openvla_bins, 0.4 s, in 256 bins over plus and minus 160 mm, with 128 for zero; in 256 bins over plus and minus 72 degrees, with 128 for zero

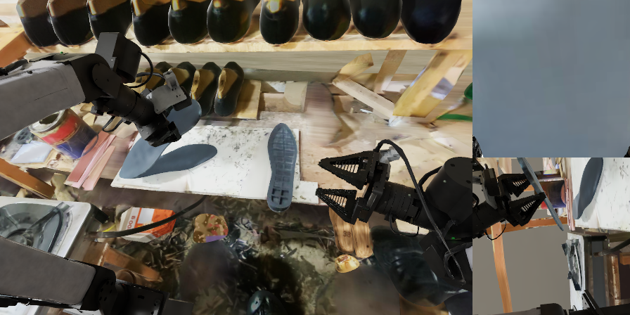R 166 42 446, -86 -27 43, 16 65 74, 93. L -162 -75 578, 33 20 92, 52 77 -36, 71. Camera 556, -11 -55 -82

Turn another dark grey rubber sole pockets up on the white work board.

127 127 128 128 128 128 255 166 129 90 158 160 147 82
